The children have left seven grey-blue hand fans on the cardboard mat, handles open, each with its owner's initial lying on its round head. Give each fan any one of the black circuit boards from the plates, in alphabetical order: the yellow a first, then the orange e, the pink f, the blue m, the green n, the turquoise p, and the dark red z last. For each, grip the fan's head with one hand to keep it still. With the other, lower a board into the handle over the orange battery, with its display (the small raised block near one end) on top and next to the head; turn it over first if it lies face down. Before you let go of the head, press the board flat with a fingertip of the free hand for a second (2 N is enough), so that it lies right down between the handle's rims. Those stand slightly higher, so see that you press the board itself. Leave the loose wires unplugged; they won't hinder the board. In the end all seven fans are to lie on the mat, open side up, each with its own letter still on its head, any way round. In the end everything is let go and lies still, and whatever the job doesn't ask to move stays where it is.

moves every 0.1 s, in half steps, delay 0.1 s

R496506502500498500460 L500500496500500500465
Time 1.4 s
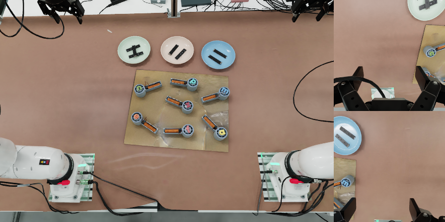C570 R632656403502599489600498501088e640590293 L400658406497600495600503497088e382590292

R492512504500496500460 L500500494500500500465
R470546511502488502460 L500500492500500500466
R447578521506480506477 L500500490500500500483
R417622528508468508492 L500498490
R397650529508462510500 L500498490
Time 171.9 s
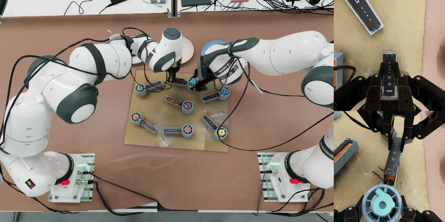C570 R529749384439579499499500600060e610610321 L505743389501600500519500598020e426622316

R504494500 L496496498
R504494500 L494498498
R504494500 L494498498
R504494500 L494498498
R504496500 L494498498
R504496500 L494498498
R504502500 L494498498
R502508498 L496498498
R502510498 L496498498
R500510496 L498498498
R500510496 L498498498
R500510496 L498498498
R500510496
R500510496
R500510496
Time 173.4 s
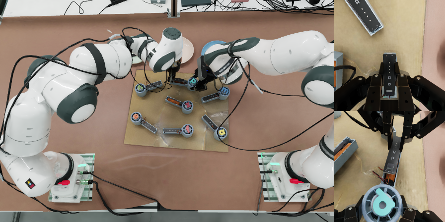C570 R529749384439579499499500600060e610610321 L504743389500600499519501598020e426622316

R500510496 L500496498
R500510496 L498498498
R500510496 L498498498
R500510496
R500510496
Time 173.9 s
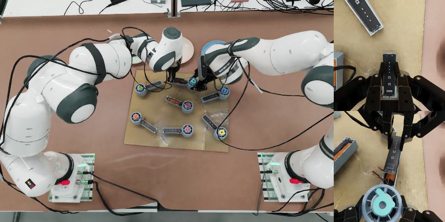C570 R529749384438579500499500600060e610610321 L505743389500600499519501598020e427622316

R500510496
R500510496
R500510496
R500510496 L502502498
R500510496 L508502496
R500510496 L518504496
R500510496 L526508499
R500510496 L530510501
R500510496 L530514505
R500510496 L526516511
R500510496 L522516515
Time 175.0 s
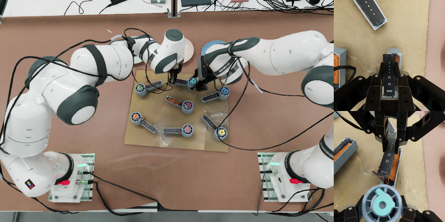C570 R529749384438579500499500600060e610610321 L507743387500600499520501598020e427622315

R500510496 L520518517
R500510496 L520516517
R502510496 L520516517
R500510496 L520514517
R502510496 L520514517
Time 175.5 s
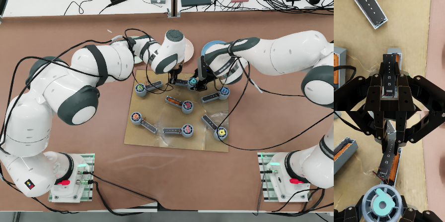C570 R529749384438579500499500600060e610610321 L507744387500600499520501598020e428623316

R502510496 L520512517
R502510496 L516506514
R502510496 L512500510
R502510496 L506496504
R502510496 L502496500
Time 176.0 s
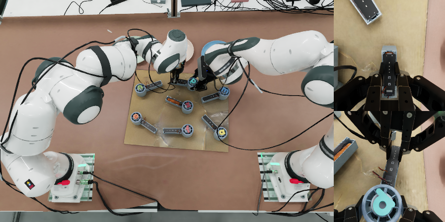C570 R529749384438579500499500600060e610610321 L509746389500600499519501598020e429626317

R502510496 L498496498
R502510496 L498496498
R502510496 L498496498
R502510496 L498496498
R502510496 L498496498
R502510496 L498496498
R502510496 L498496498
R502510496 L498496498
R502510496 L498496498
R502510496 L498496498
R502510498 L498496498
R502510496 L500496498
R502510496 L500498496
R502510496
R502510496
